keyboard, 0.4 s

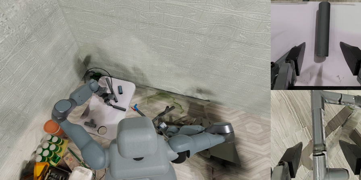R 205 1468 419, -18 92 35, 72 -12 69, 61. L -218 1287 607, 48 87 -13, -26 0 -96, 57. Camera 1359, -2 86 50, 100 2 0

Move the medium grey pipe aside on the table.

L> d1 r2 s6 e3
